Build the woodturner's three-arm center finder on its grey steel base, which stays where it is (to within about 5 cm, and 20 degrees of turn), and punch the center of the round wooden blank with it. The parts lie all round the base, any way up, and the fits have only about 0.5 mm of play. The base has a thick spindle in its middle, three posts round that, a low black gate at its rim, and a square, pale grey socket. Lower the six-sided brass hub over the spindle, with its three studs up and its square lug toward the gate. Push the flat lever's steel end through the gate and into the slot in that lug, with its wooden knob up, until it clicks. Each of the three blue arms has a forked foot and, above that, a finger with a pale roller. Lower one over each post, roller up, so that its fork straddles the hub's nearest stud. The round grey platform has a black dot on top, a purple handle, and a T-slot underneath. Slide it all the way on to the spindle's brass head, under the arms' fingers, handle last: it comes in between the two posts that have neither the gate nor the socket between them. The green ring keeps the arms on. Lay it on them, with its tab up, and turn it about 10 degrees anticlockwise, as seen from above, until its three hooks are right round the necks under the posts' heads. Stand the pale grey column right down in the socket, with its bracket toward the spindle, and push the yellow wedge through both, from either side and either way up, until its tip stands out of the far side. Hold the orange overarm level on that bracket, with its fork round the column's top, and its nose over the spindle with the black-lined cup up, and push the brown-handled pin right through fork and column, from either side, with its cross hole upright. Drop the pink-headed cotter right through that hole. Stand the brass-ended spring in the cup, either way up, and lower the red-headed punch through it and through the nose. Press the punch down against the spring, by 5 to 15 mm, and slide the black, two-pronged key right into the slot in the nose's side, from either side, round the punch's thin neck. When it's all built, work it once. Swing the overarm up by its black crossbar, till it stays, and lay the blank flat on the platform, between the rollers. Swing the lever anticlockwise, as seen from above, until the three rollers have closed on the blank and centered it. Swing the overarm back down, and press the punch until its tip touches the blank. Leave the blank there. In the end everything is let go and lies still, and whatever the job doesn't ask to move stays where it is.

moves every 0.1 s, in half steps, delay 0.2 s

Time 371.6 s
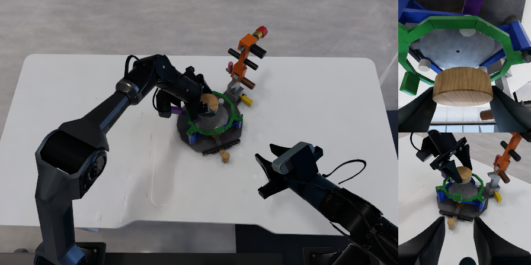C566 R531657308452553570582499557031 L505686352557582507488500599060

L513498501503502495490
L513488501503502495490
L513484501503500495490
L513484501505500496490
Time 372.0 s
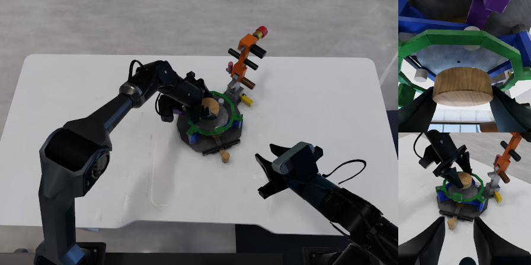C566 R531657308452553570582499557031 L505690352557582507487501599060

L513484501505502496490
L511486501
L507486499
L503488502
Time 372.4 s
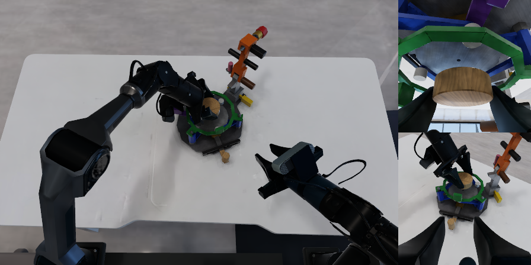C566 R531657308452553570582499557031 L506690352558581507487501599060

L503490502
L501490503
L502492501
L500496500
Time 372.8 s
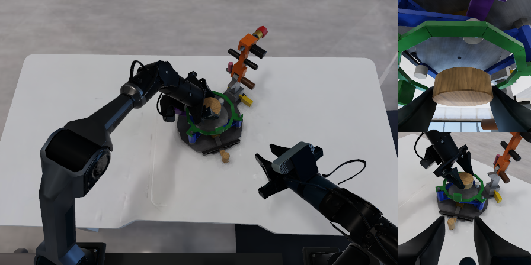C566 R531657308452553570582499557031 L506689352559581507487500599060

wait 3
L502506501
L506510501
L506516501
L504522500
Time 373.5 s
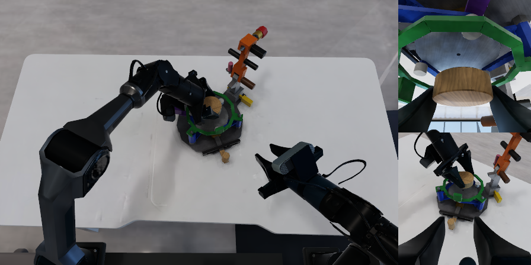C566 R531657308452553570582499557031 L507688352559580508488500599060

L502522501
L498528499
L497534496
L497532496
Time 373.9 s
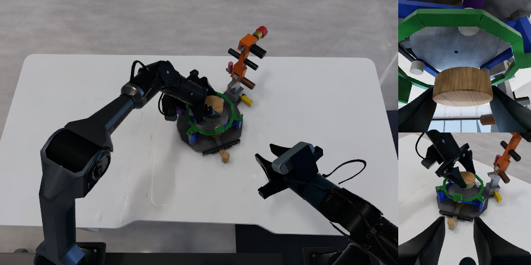C566 R531657308452553570582499557031 L508688353560580509488498599060

L496534495
L496536495
L496532495
L496534495
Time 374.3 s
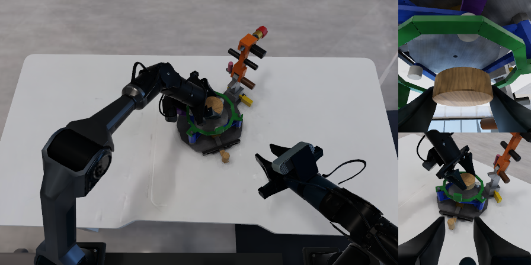C566 R531657308452553570582499557031 L508691353560579509488498599060

L496536495
L497532496
L496532495
L496530495
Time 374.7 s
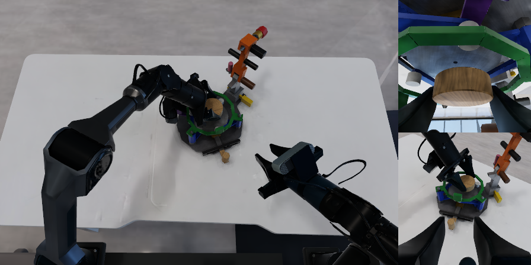C566 R531657308452553570582499557031 L508693353560579509488498599060

L496530495
L496532495
L496528495
L496524495
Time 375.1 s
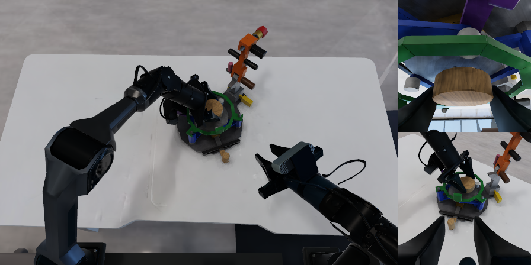C566 R531657308452553570582499557031 L508694353560579509488498599060

L496522495
L496520495
L496520495
L496520495
L496518495
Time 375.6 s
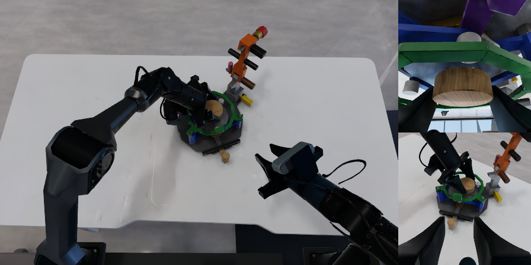C566 R531657308452553570582499557031 L508695353560580509488498599060

L497512496
L498504499
hold
hold
